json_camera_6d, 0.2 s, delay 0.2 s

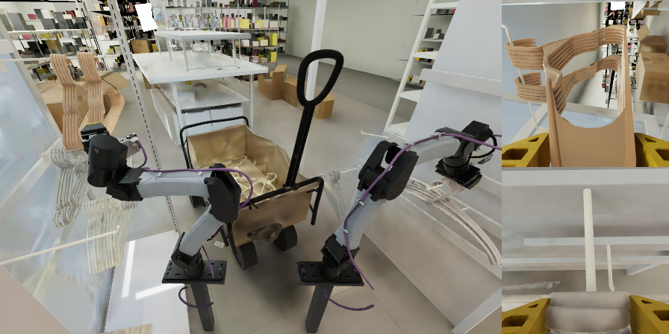R 718 44 755, 64 49 59, 33 51 -79, 46. L -443 -96 648, -42 -67 61, -7 70 72, 49. Camera 1053, -1 -84 -55
{"right": {"position": [0.718, 0.044, 0.755], "rotation": [0.693, -0.702, -0.164, 0.335, 0.514, -0.790], "gripper": 0.046}, "left": {"position": [-0.443, -0.096, 0.648], "rotation": [0.906, -0.258, 0.335, -0.066, 0.695, 0.716], "gripper": 0.049}}

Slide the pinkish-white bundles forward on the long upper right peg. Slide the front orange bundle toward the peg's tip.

{"right": {"position": [0.669, 0.044, 0.735], "rotation": [0.675, -0.717, -0.178, 0.327, 0.506, -0.798], "gripper": 0.041}, "left": {"position": [-0.429, -0.103, 0.646], "rotation": [0.892, -0.261, 0.369, -0.108, 0.671, 0.734], "gripper": 0.030}}
